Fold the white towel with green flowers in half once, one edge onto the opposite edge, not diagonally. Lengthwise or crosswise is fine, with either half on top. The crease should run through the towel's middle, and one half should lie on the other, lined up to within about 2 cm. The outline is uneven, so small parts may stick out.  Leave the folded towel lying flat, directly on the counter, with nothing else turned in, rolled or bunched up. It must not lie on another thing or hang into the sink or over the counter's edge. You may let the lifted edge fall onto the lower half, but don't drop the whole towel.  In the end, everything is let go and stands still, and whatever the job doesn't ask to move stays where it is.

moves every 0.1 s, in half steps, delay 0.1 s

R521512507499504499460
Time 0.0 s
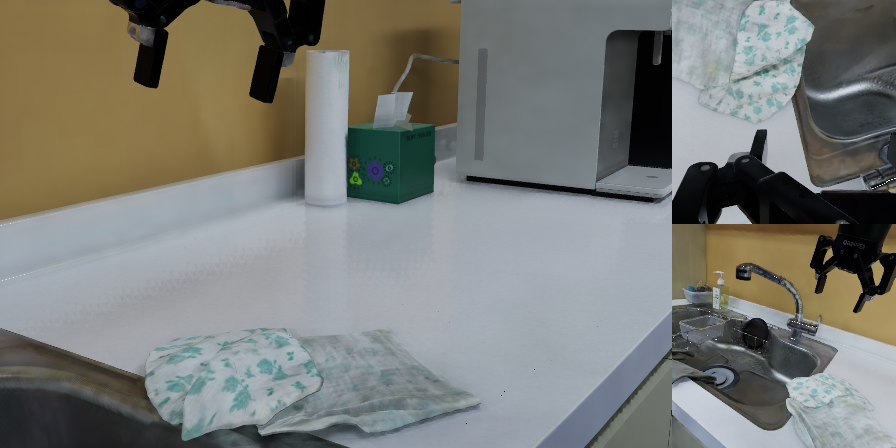C514 R477516398476597502425483436088e569424308

R542526511496508499460
R567540518494512497460
R581550524494516497468
R581550524496516496478
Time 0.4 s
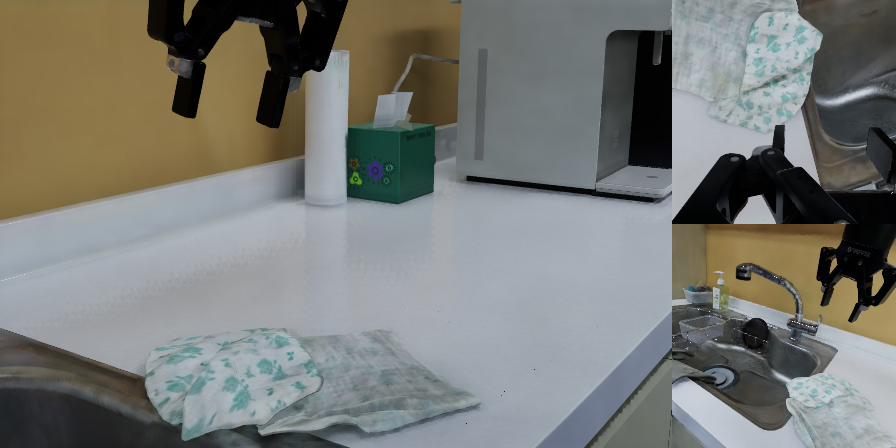C514 R482520400478597500423482439059e570424309

R579552522497514497488
R578554524497514497500
R575554524499512496500
R577558525499512496500
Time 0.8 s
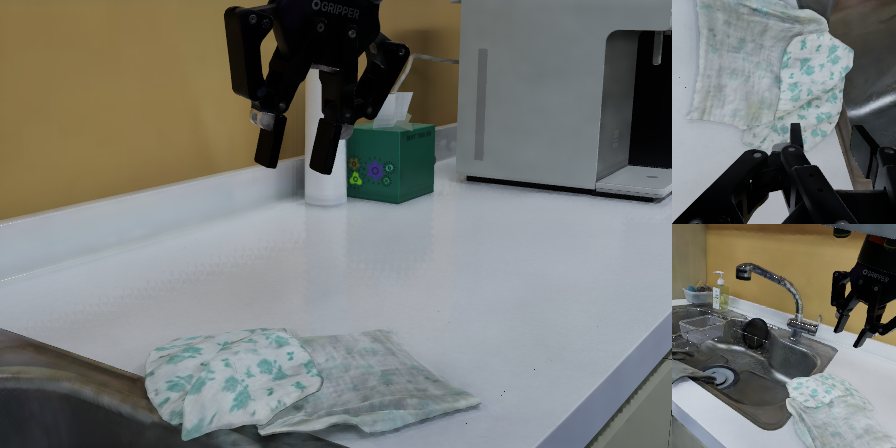C514 R494528402479598498417481447041e570424309

R575562524497514494500
R572562524497512494500
R569568524497512494500
R568572525497512494500
